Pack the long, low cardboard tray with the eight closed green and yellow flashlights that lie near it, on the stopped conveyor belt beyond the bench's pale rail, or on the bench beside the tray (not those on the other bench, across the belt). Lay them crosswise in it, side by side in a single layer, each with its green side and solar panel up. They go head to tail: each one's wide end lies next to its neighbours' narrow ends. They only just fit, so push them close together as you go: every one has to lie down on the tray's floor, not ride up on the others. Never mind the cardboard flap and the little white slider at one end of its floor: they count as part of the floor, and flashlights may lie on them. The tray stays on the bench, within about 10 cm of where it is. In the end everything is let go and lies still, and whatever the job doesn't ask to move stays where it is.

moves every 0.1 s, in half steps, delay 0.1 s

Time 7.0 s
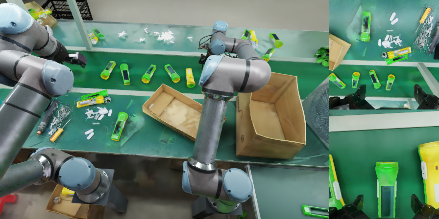C555 R580718482500600500401500514088 L410631394502589546400500504087

hold
R500512500500500500475
R498522501500498500475
R499528503500498500475
R498536501
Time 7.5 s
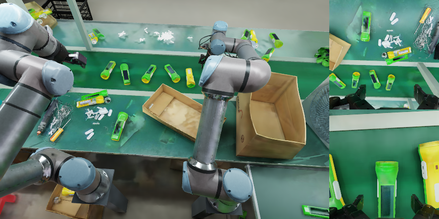C555 R580719482500600500401500514081 L410631394502589546400500504087

R498538501500498500490
R498538501
R498534501
R498532501
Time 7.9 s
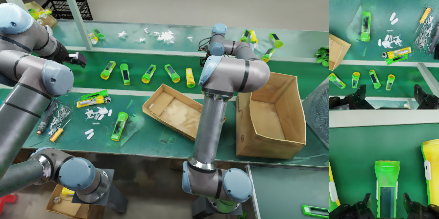C555 R580723483500600500401500513063 L410631394502589546400500504087

R498530501
R499528498
R499526498
R499524498
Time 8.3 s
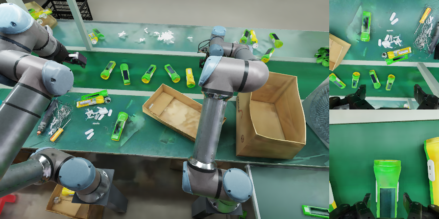C555 R580726483500600500401500513063 L410631394502589546400500504087

R499522498
R499518498
R499516498
R499514498
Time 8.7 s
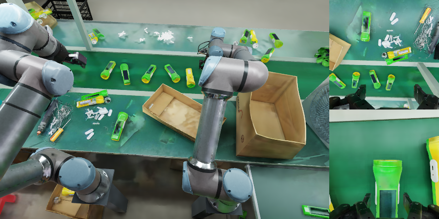C555 R580728483500600500401500513063 L410631394502589546400500504087

R499514498
R500514500
R500514500
R500512500
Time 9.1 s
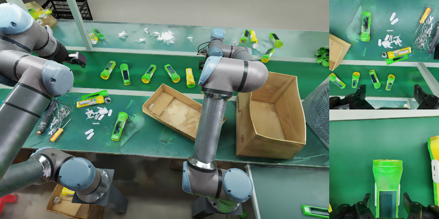C555 R580730483500600500401500513063 L410631394502589546400500504087

R499512498
R499512498
R499512498
R499512498
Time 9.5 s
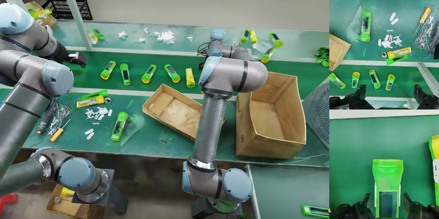C555 R580731483500600500401500513063 L410631394502589546400500504087

R499512498
R499512498
R499512498
R499512498
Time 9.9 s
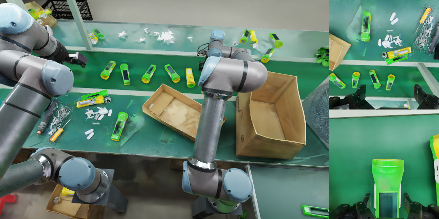C555 R580732483500600500401500513063 L410631394502589546400500504087

R499510498
R499508498
R499506498
R499504498
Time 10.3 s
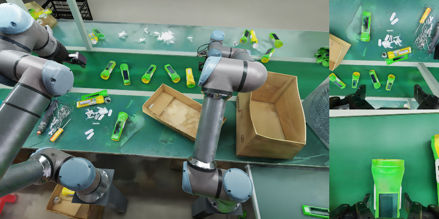C555 R580733483500600500401500513063 L410631394502589546400500504087

hold
hold
hold
hold
R500500500500500500460
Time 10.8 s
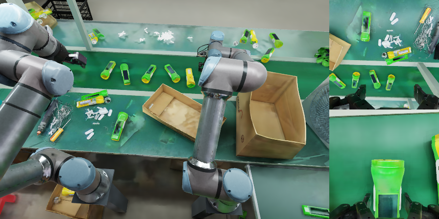C555 R580733483500600500401500513063 L410631394502589546400500504087

R501500502500500500460
R501500502500500500460
hold
R501498502500500500460
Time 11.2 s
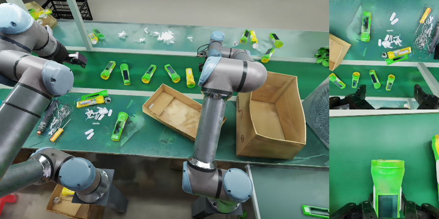C555 R580733483500600500401500513045 L410631394502589546400500504087

R501498502500500500460
R501498502500500500460
R500498500500500500460
hold
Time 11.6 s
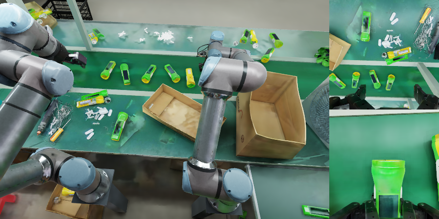C555 R580733483500600500401500513040 L410631394502589546400500504087

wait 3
R500488500
R500476500
R500472500
R501460502
R501454502
R501458502
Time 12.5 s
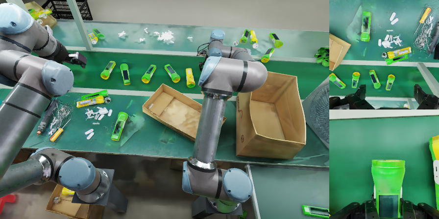C555 R580731483500600500401500513040 L410631394502589546400500504087

R500456500
R500454500
R499460498
R496456498
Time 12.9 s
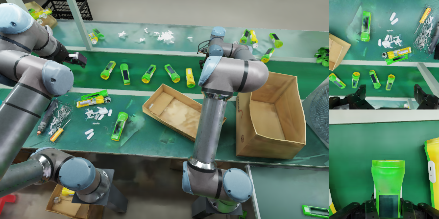C555 R580726482500600500401500513040 L410631394502589546400500504087

R495456496
R495460496
R491458494
R488456494
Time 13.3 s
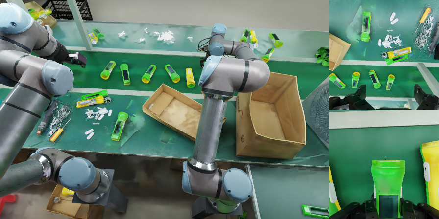C555 R580722482500600500401500513040 L410631394502589546400500504087

R491460494
R488458494
R489456491
R490462492
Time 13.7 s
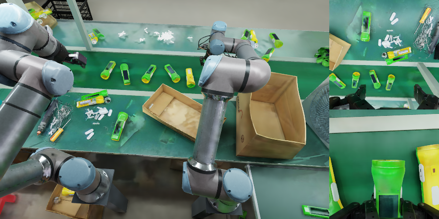C555 R579717481500600500401500513040 L410631394502589546400500504087

R492470496
R495480496
R496488498
R497492499
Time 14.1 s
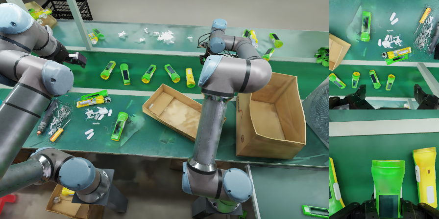C555 R578714480500600500401500513040 L410631394502589546400500504087

R498494501
R498496501
hold
hold
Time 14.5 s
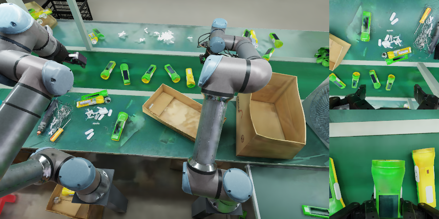C555 R577713480500600500401500513040 L410631394502589546400500504087

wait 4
R491498497
R465492485504506502490
R424482467506512505490
R376474440511520509490
R331464410515528514490
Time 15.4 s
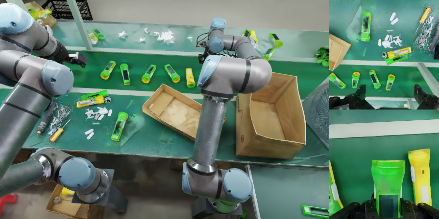C555 R574712479499600501401499515040 L410631394502589546400500504087

R294458378516534520490
R331468396514528517490
R314468368514532520490
R304470339514534524490
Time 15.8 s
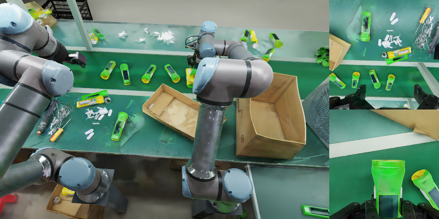C555 R553707468493599508404491526040 L410631394502589546400500504087

R344476365509528520490
R330476335510530525490
R328480310508532529490
R363486344506524523490
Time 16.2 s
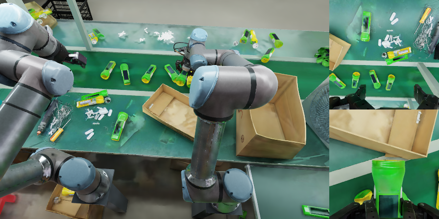C555 R532704450486598515409481537040 L410631394502589546400500504087

R361490324505526525490
R368494316504524527490
R376498311502524528490
R392500322500522524490
